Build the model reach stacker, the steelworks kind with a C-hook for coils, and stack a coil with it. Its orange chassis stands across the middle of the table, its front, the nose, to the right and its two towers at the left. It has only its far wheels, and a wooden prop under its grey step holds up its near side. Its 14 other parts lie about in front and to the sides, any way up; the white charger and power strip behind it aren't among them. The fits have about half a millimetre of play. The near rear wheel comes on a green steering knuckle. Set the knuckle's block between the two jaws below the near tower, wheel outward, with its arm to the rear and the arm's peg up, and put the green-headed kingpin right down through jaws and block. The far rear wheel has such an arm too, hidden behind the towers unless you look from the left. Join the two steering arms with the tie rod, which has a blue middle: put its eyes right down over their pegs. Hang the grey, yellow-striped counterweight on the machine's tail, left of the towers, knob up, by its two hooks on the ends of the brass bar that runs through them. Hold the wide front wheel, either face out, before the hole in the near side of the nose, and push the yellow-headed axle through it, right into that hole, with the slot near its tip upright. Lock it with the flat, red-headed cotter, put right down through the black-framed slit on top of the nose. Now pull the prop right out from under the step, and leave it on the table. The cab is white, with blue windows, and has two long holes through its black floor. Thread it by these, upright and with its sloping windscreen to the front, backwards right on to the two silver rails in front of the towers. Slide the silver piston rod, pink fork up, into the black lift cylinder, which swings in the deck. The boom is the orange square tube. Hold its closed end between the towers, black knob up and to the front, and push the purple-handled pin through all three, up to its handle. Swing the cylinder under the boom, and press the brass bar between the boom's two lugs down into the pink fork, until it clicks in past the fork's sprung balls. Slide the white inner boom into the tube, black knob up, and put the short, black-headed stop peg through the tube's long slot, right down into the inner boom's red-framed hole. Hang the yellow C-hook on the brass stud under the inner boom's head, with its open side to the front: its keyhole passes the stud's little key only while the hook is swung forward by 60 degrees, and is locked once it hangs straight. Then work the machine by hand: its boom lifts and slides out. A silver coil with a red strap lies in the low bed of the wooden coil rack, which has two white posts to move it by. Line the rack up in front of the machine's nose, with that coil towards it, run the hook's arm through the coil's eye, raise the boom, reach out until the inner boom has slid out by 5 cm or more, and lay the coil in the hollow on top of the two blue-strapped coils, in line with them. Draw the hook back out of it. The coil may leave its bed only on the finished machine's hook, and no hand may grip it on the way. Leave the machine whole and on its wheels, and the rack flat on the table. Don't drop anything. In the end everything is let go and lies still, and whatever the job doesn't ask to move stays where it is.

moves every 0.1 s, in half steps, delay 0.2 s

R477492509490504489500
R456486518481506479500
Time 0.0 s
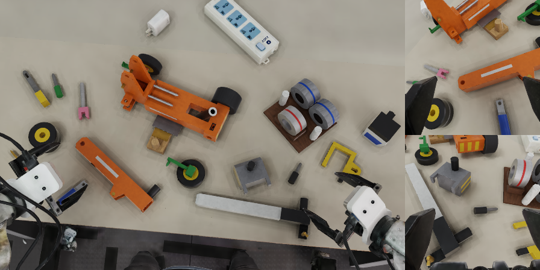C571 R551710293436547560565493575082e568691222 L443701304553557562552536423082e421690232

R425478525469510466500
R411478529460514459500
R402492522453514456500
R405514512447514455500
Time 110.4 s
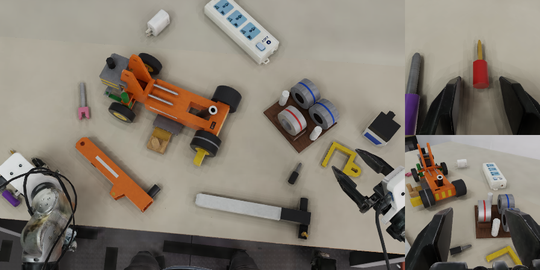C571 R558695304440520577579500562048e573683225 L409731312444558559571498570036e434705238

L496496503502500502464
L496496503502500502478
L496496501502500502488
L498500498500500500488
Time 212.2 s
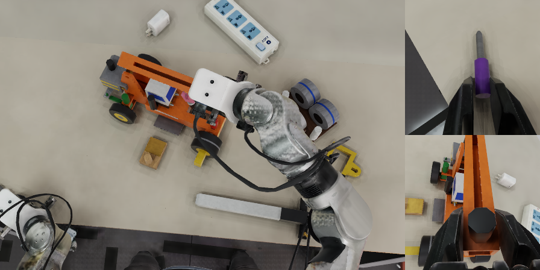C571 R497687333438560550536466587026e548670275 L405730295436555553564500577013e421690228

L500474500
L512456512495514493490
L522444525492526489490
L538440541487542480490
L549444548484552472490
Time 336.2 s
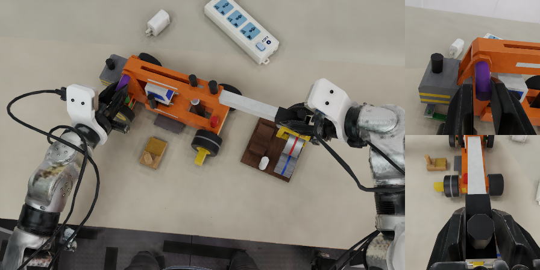C571 R535692322426560531539500592023e566667262 L462700343543524587590479462013e429696259

R498486500497498492490
R498484500499498492490
R500486500499498492490
R500486500499500492490
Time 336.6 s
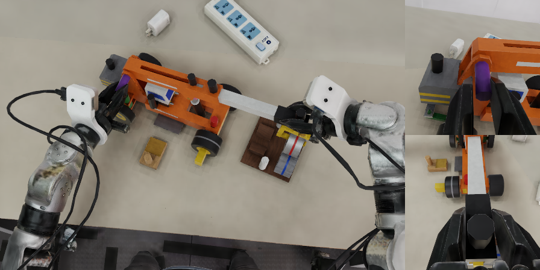C571 R534690322427561530539501592023e565666262 L462700343543524587590479462013e429696259

R500488500499500494490
R502492500
R504496499
R504496501
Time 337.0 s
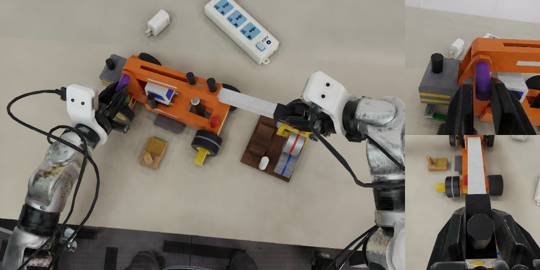C571 R534688322429563530539501592023e565664263 L462700343543524587590479462013e429696259

R506496501
R506496499
R506496499
R504498499
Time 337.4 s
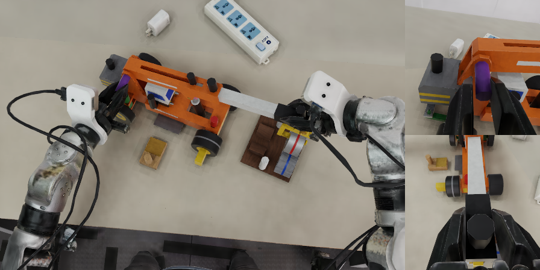C571 R534688322429564529539501592023e565664263 L462700343543524587590479462013e429696259

R504498499
R504498499
R504498499
hold
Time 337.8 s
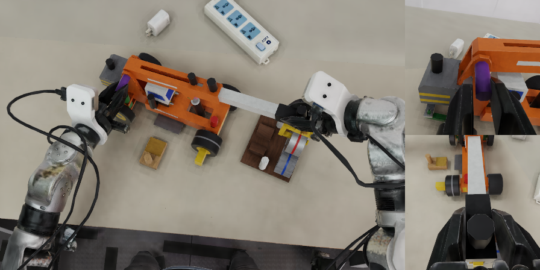C571 R534688321429564529539501592023e565664263 L462700343543524587590479462013e429696259

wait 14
R500504500
R500506502500500502490
R500512500503500504490
R500516500501500506490
R498518498501500506490
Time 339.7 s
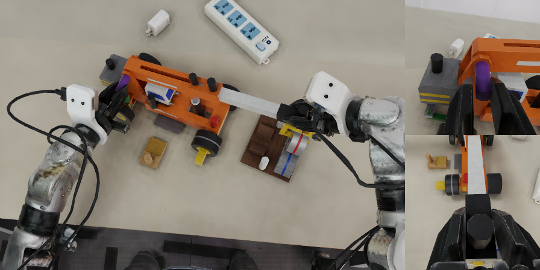C571 R535688321429564530538500592023e565664263 L462700343543524587590479462013e429696259

R498518498501500506490
R498516498501500506490
R498514500
R498512498
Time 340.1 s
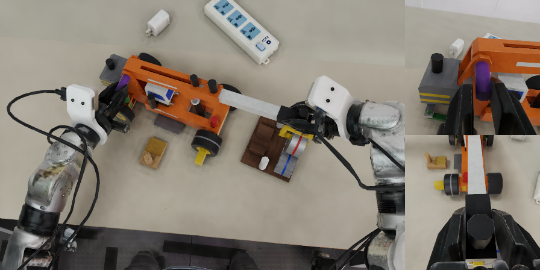C571 R535690321427562530538499592023e566666262 L462700343543524587590479462013e429696259

R498510498499500504490
R496508499
R496508499
R496508499
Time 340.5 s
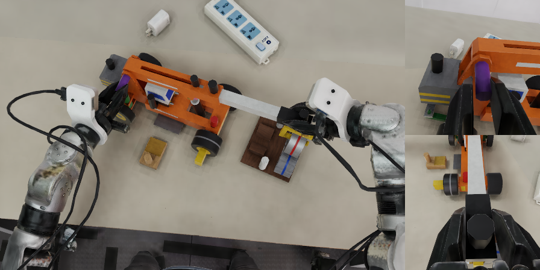C571 R535691321427561531538499592023e566667262 L462700343543524587590479462013e429696259

R496506499
R496506499
R496504499
hold
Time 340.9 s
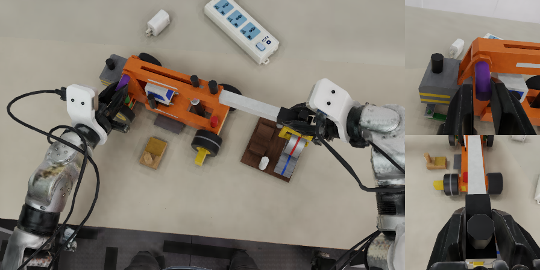C571 R535692321426560531538499592023e566667261 L462700343542524587590479462013e429696259

hold
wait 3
R494500503
R490500503
R481500509
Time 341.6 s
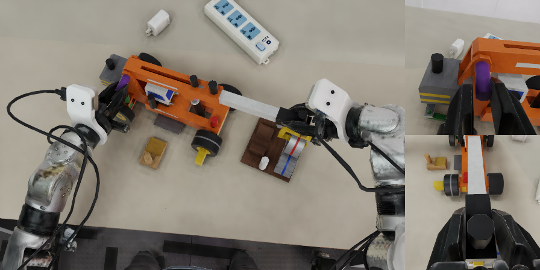C571 R535692321426560531538500592023e566667262 L462700343542524587590479462013e429696259

R477498511
R468498515499500496490
R466496517
R464496519
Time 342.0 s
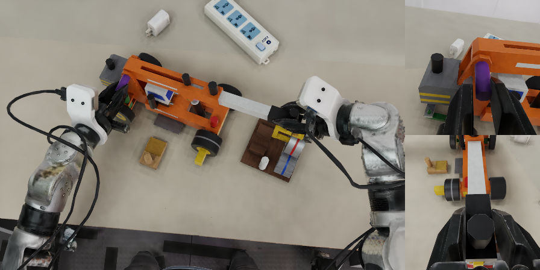C571 R531693323426560530538501592023e564668263 L462700343543524587590479462013e429696259

R464498519499500494490
R470496518
R476496516
R484498512
